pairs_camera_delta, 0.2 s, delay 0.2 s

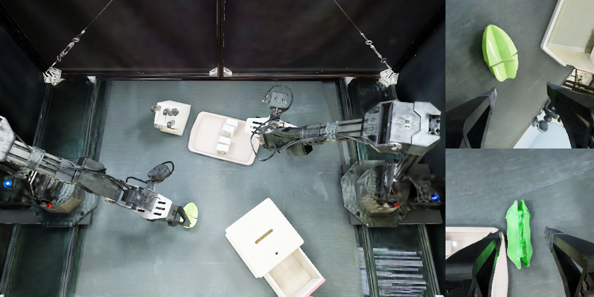R 153 -73 1072, 14 -25 96, 98 20 -9, 48. L -121 204 933, 64 43 63, 71 -2 -71, 60. Camera 1016, 1 -37 -93

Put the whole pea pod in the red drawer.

R: position x=+1 y=+1 z=+18 rotation rx=-0.1 ry=+0.3 rz=-0.5 grip=+1 | L: position x=+0 y=+0 z=+0 rotation rx=+0.0 ry=+0.1 rz=+0.0
